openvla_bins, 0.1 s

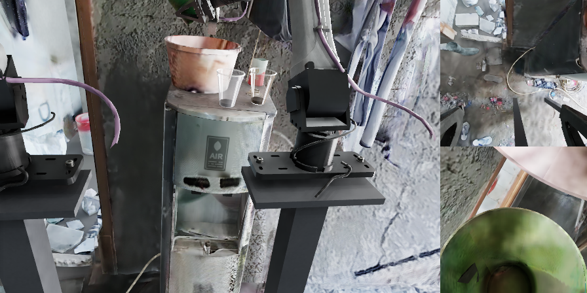R -105 -389 855, -94 12 31, -7 84 -54, 61. L -367 -335 549, -11 56 82, 99 -2 15, 90. Camera 279, 7 -89 -46

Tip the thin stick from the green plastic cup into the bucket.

128 129 127 129 130 125 159 128 128 128 128 128 128 255
